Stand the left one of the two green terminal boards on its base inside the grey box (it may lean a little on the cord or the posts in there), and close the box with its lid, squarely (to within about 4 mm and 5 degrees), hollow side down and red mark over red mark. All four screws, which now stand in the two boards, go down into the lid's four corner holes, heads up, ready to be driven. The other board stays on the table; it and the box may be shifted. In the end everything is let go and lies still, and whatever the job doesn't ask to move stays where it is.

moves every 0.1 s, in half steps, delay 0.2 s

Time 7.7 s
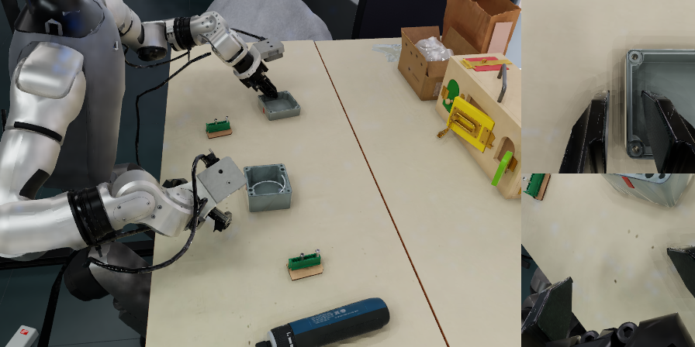C540 R477634398519562576581535452080e428600350 L508639493559578522534500406023e441605494

L501504492500502500477
L499504492500502500491
L496506494500502502494
L496506494500502502494
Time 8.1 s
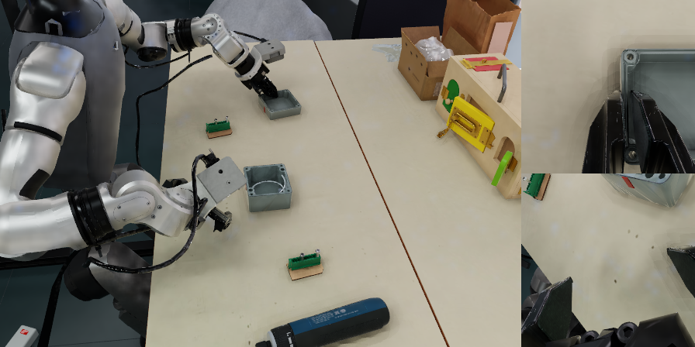C540 R477634398519562576581535452080e428600350 L509640493560577521534499406007e441605493

L496508494500502504494
L496488494
L496470494
L495456490487510493494
L499444486473520482495e477492514
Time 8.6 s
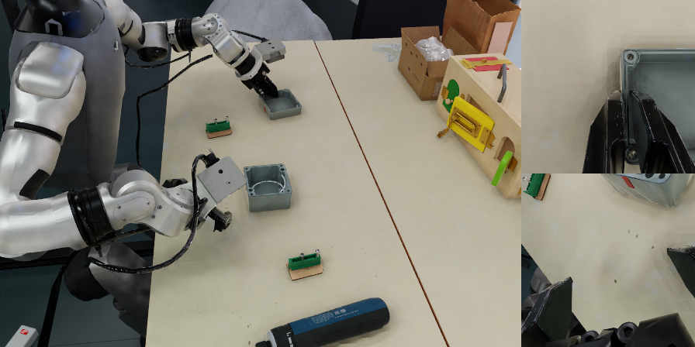C540 R477634398519562576581535452080e428600350 L508639492559578522534501406006e441605493

L501436482468524473495e471492516
L502436478466526473495
R504490504505498492500 L500436474466526473495
R505482510509494485500 L500436472466526473496
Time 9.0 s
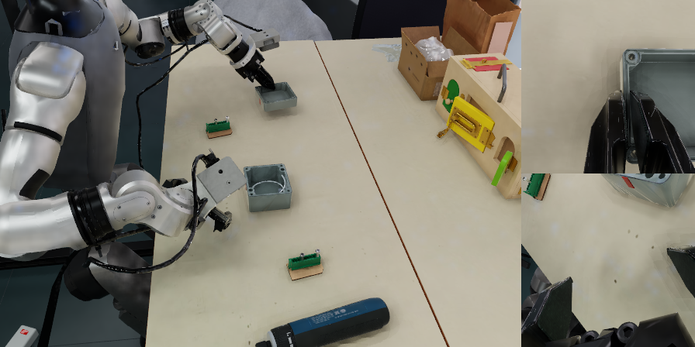C540 R477634398519562576581535452080e428600350 L507632489566575505523486404005e438604495

R511468517516490473500 L499442466464526475496
R514458521521488466500 L497446466464526477496
R518454521523488462500 L495450463464526477496
R518454521523488462500 L493454463464524479496e490508495
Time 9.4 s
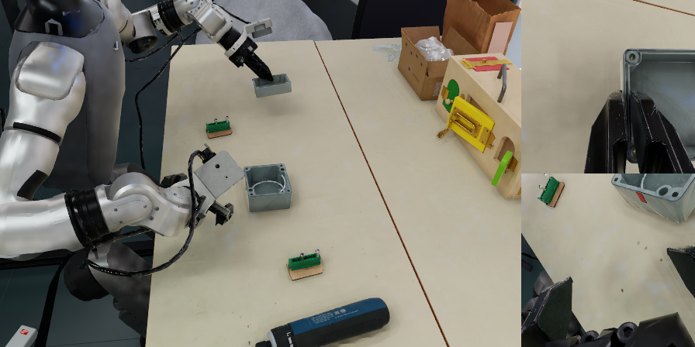C540 R478630400521554582585530458080e427601351 L506624483573565478504464407005e434602498

R516456521523488462500 L491454461464524479496e492512493
R516456521523488460500 L489456457464524479496
R514456521521488460500 L486456453463524481496
R514458521521486462500 L484454449463524481496
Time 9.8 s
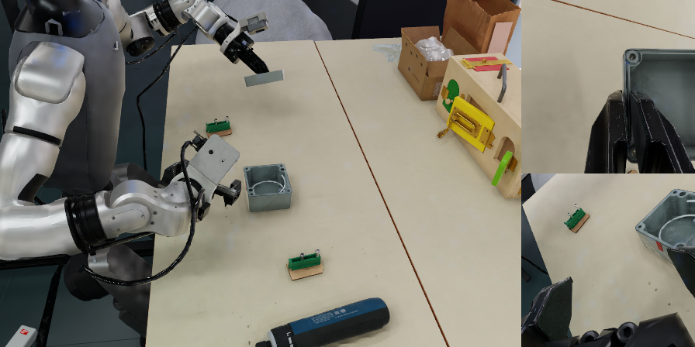C540 R480622405525535590593516467080e426605354 L504618475574549453485445418005e432604497

R512460523521486462500 L486454449461526481496
R510464523523486464500 L486454451461526481496
R510464527523486464500 L487460457461524485496
R512462529523486464500 L485462457459524487496
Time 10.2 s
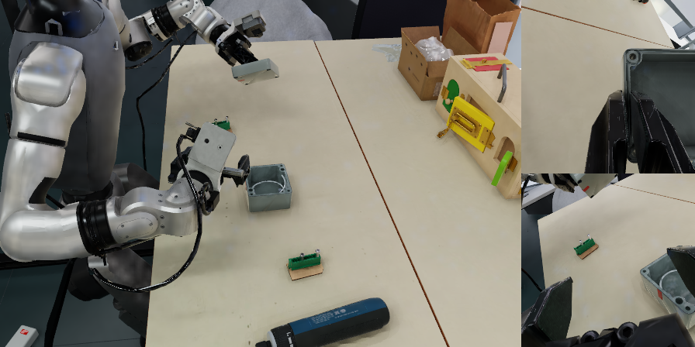C540 R483615408525516596597498475080e428609357 L501612466568530433468430436005e431606495

R514462531523486464500 L487462459459526487496
R513462533521486464500 L487462459459526487496
R513466533521486464500 L485462459461526487496
R511468535521484464500 L483462457459526489496
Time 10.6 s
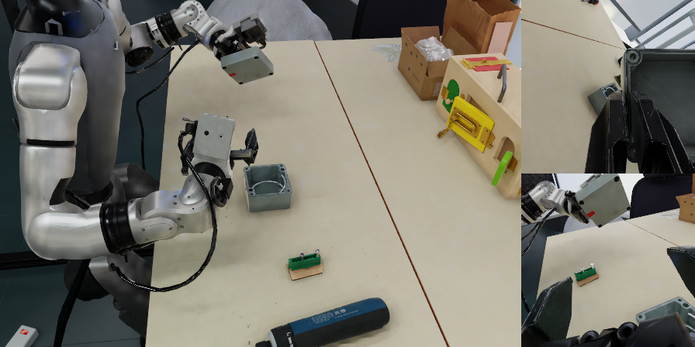C540 R486607413519496598596479481080e433614363 L499607458558508419455420460005e432608493

R509470533523484464500 L483460457459526487496
R509472533521486464500 L483460455459526487496
R505474535521486464500e548500528 L481460454459526487496
R503478536521486466500e548494524 L481462458463524489496
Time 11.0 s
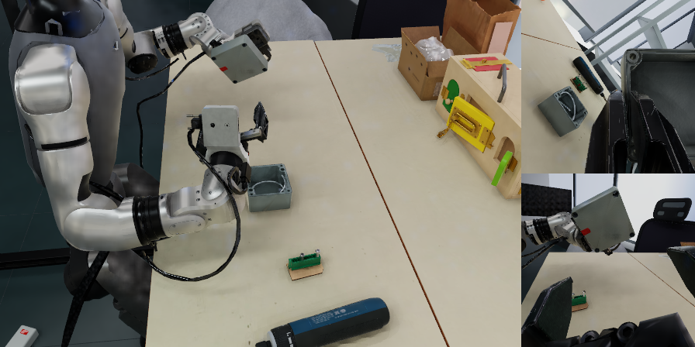C540 R489601419508478597590460484080e441617370 L496601450545485412446417487005e435611490

R498484526516488477500 L488472473475516492496
R494484524516490481500 L490476477477514492496
R492484525514490481500 L492476479479514492496
R494482528514490479500 L490476479479514492496
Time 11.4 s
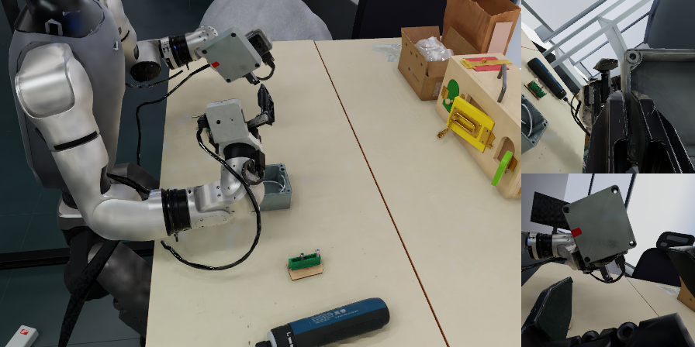C540 R490598424498468595583446484080e449617374 L494597443533466412443419510005e437614486

R494486522509492483500e526490504 L491478483481512492496
R493490515507494489500e521488494 L493482487484508495496
R493490515507494489500 L495484490486506495496
R492486519511492489500 L493482489486506495496
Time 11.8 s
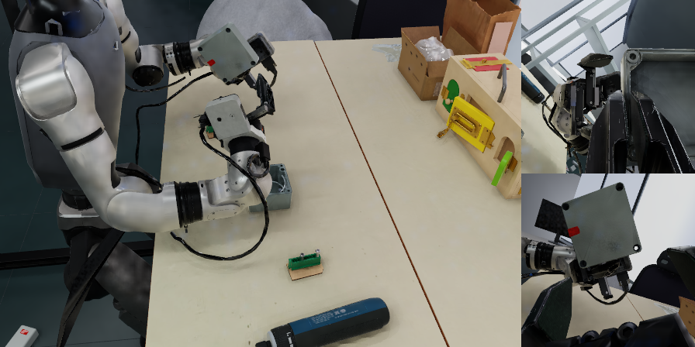C540 R490596427491463593577439483080e452616378 L492594439526456414442422522005e439615483

R492486519511492487500 L493480487486508495496
R492488519509492487500e523490508 L493480487487508493496
R493490513507494490500e520488496 L494484494488506495496
R495494510502496494500 L496488498492504495496
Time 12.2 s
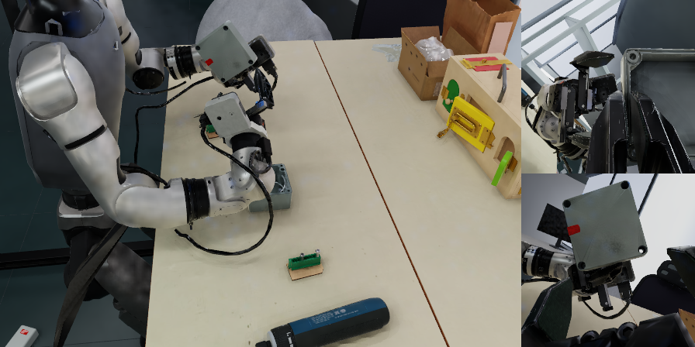C540 R489594429486459590574435482080e454615379 L491593437522451416442424529005e440616482

R496494506 L498490500494502496496
R498492506 L498490500
R498492504 L498490500
R498492504 L498490500
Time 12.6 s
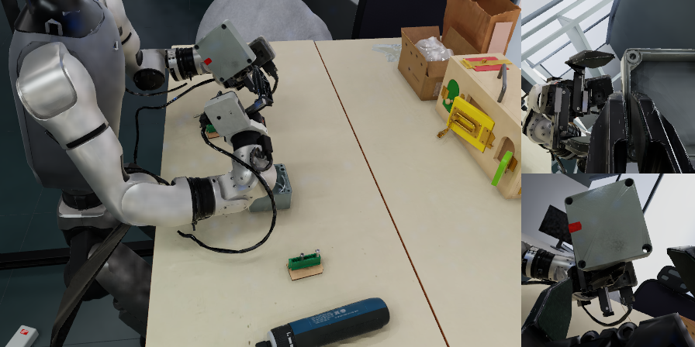C540 R489594430484459590572433482080e456614378 L491593436520449417442425532005e441616481

R498494504 L498490500
R498496502 L498492500
L498494500
hold
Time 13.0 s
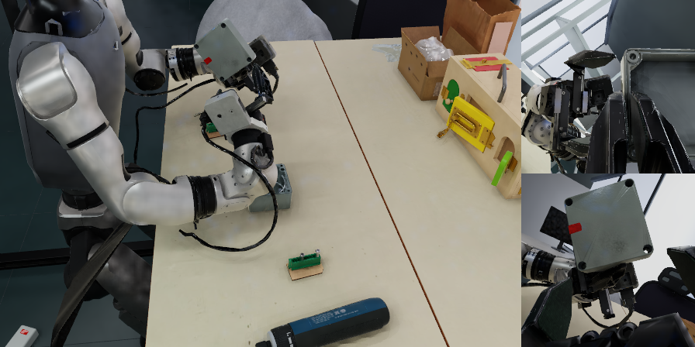C540 R489594431483459589572433482080e457614378 L491592436520447417441426533005e441616481

hold
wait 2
R505502516506494500500
R509504533510488501500
R509504539512488503500
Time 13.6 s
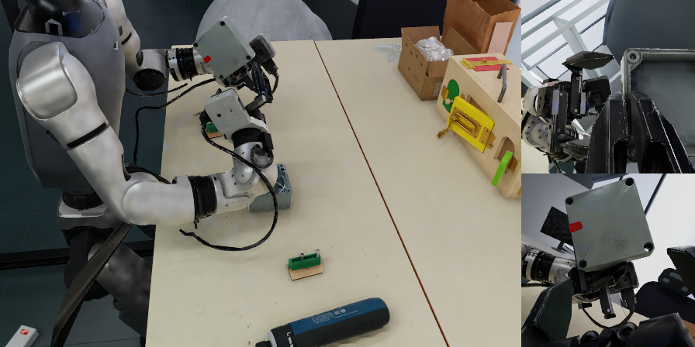C540 R489593431482458589572432483080e457614379 L491591436519447418441427534005e441616481

R503504534508490505500
R494496526504494504500e513490507
R488490519e507494485
R481484513
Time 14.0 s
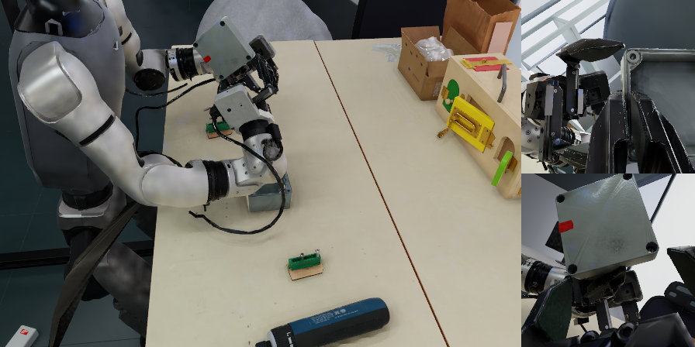C540 R490592437476452584573434483080e461612386 L491591436519447418440427534005e441616481

R477478514
R479480512
R479480512
R485488509
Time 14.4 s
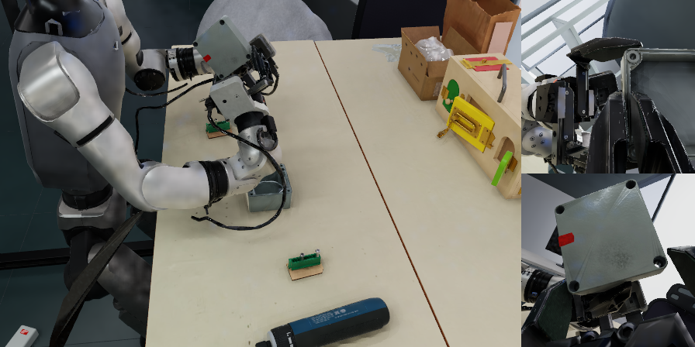C540 R487589439476451584574435483080e461612383 L491591436519446418440427534005e441616481

R491496507
R498504504
R500504502
R500504502
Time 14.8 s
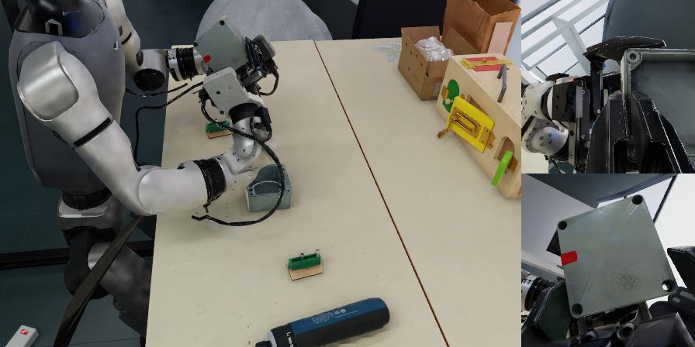C540 R485587440476451584574435483080e460612381 L491591436519446418440427534005e441616481

R500504502
R500504502
hold
hold
hold
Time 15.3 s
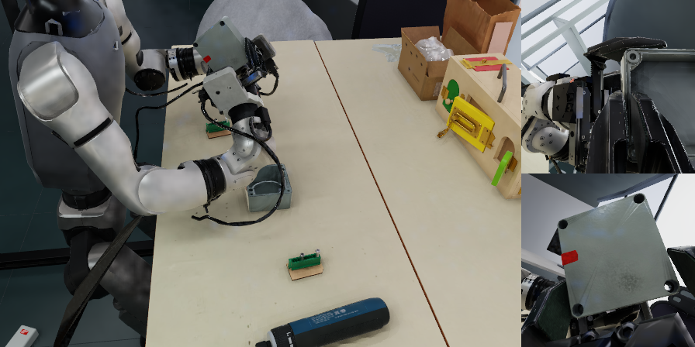C540 R485587440476451584574435484080e460612381 L491591436519447418440427534005e441616481

hold
R500500500500500500480
R500500500500500500480
R502500500502500500486
R502498500502500500486
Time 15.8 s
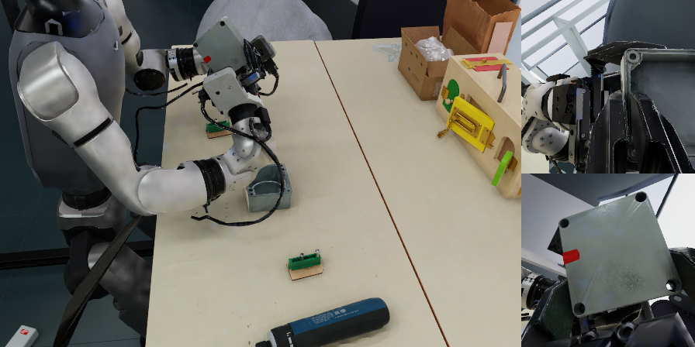C540 R485587441476452584574435484075e460612382 L491591436519447418441427533005e441616481

R500500500500500500486
hold
hold
L500498500500500500516
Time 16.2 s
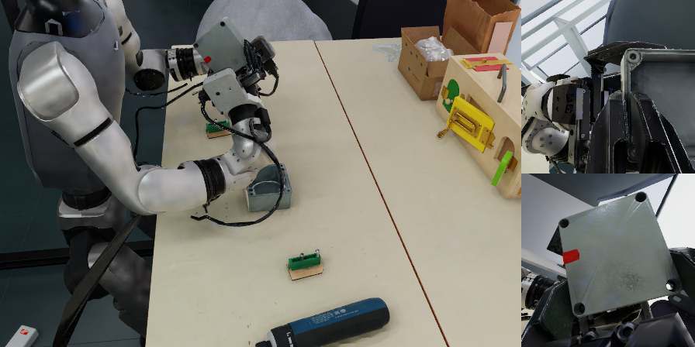C540 R485588441476452584574435484075e460612382 L491591436519447418441427533005e441616481

L500498500500500500516
L500498500500500500512
hold
hold
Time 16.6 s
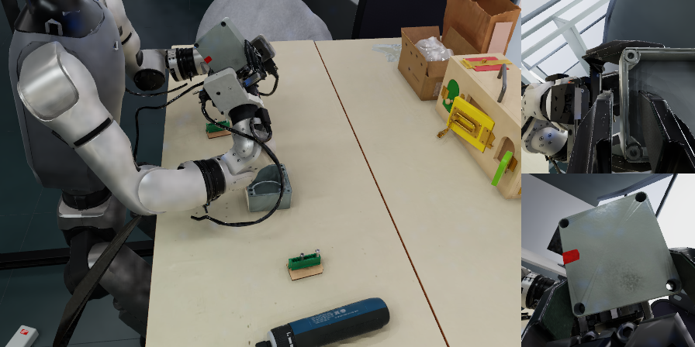C540 R485588441476452584574435484075e460612382 L491591436519447418441427534019e441616481

hold
hold
L504504522
L507510541
L505520559508498499540
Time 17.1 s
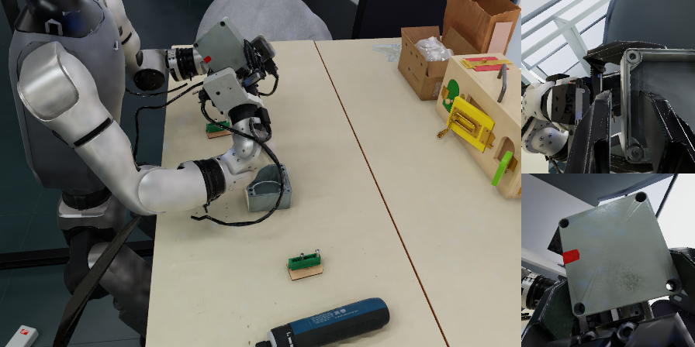C540 R485587441476452584574435484075e460612382 L491591437519447418441427534020e441615481

L503526564514494497540
R504508498492500501490 L494526552527490494535
R506516498484500505490 L487526539537486491516
R510526499471500510490 L480526531543486487506
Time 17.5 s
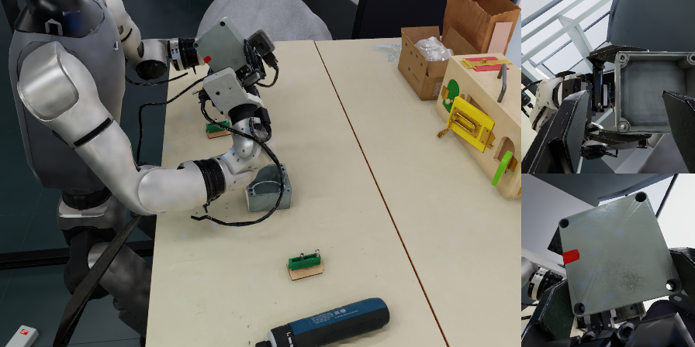C540 R485588440476452584574435484075e460612381 L491594446520451415439426529058e440612487

R512534499463500513490 L480526529543484485500
R514538499459500515490 L480530529543484485500
R514538501459500515490 L480532529545484485500
R514538499459500515490 L480534527545484485500
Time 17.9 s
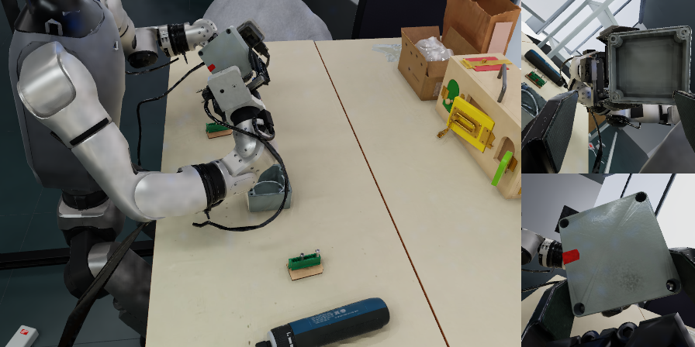C540 R487592440478467592577436496075e461610376 L487599452524471407434425506069e434608493

R516536499459502513490 L480534525545484485500
R516536497461502513490 L484532523545482485500
R516536497461502513490 L486530521547482486500
R516536495459502515490 L488530519547482484500
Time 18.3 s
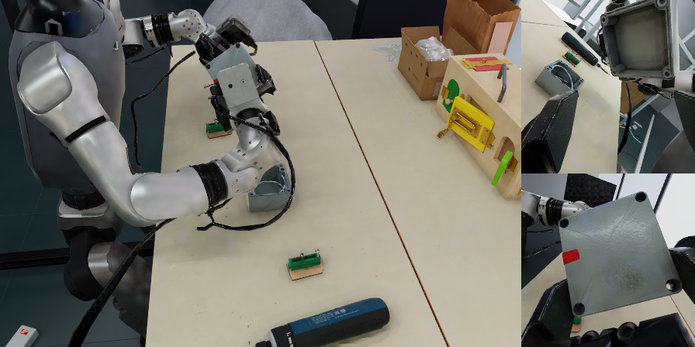C540 R489600439480490597582444511075e462606370 L483605456530494405429432482069e426605496

R516538495459502515490 L488532519547484484500
R516538495459502515490 L488534519547484484500
R517538493459502515490 L486536521547484486500
R519538491459502515490 L486538521547482486500
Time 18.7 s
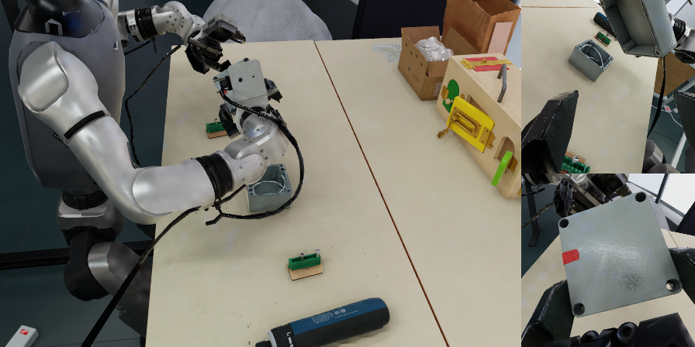C540 R492606439480513597586455524075e464601368 L480611458539516409427445459069e418602497

R519538491459502513490 L486538521549482486500
R521538492459504513490 L486538519549484484500
R523538488457506515490 L486538521549484484500
R521538488457506515490 L486538521547484486500
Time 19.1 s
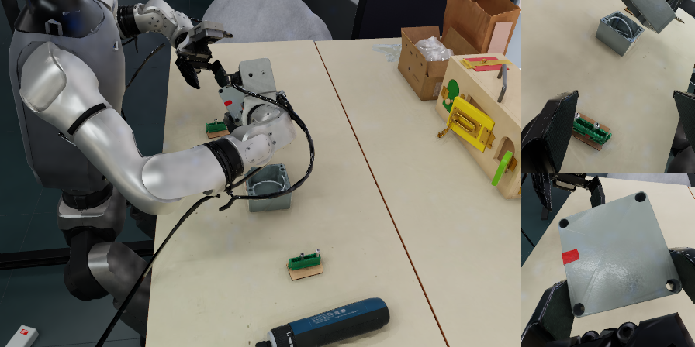C540 R493613438478535591589469534075e468597368 L476617460548536420428464441069e410600496

R521536488461504513490 L488536521543484487500
R515524491473504510490 L493526517533488491500
R517520491477504508490 L493522513525492494500
R515516493479504506490 L493520511518494495500
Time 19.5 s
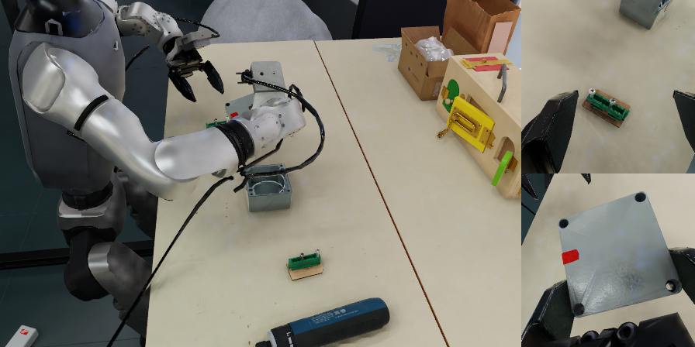C540 R496620437475555580591485539075e472593371 L474623462557550435431486429069e403599494

R517514493479504506490 L491520511516494497500
R515514493481504507490 L491518509516494499500e484480501
R512506495488504503490 L493514508512496501500e490478505
R512506495490504503490 L494508506506498500500
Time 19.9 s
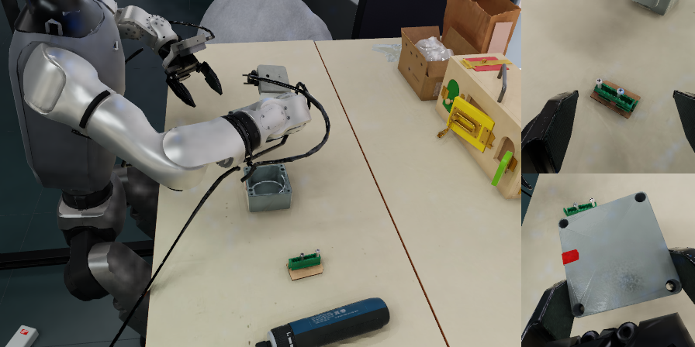C540 R497623436472564572591494541075e474591374 L473625463561554442433496426069e400598492

R514506495488504503490 L496506506
R516506495486504505490 L496508506
R512502497490504503490 L495508508
R510498497496504502490 L496508506
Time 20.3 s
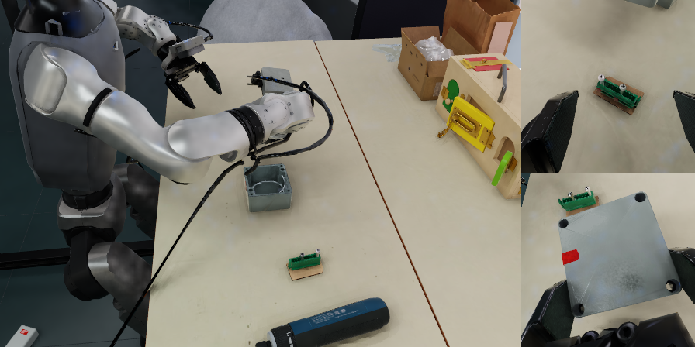C540 R497626435471568567591499540075e476590376 L473626463562555444433500425069e400596493

R508494497 L498504504
R508492499
R508492499
R508492499
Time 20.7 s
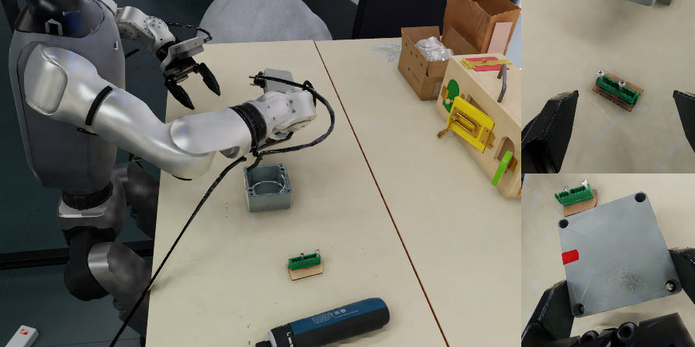C540 R498627435470570565592502540075e476589377 L472626464562556445434499425069e399596493

R508492499
R508494501
R504496500
hold
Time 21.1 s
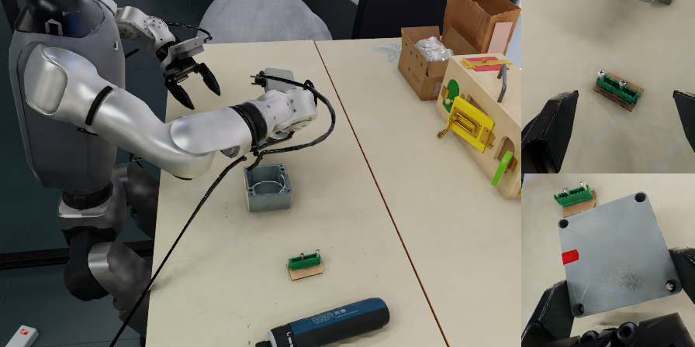C540 R498626435471570565592502539075e476589377 L472626464562556445434499425069e399596493

hold
hold
L506512494500500500460
L513522487500500500460
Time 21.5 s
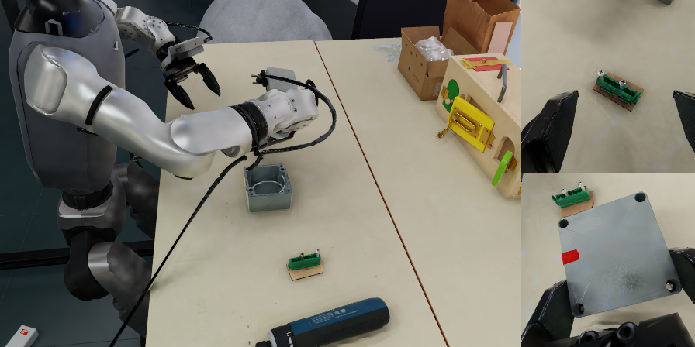C540 R499626435471570565592502539075e476589377 L472626464562556445434499425069e399596493

L518528481500500502462
L516526481500500502481
L511526485500500502493
L509522489
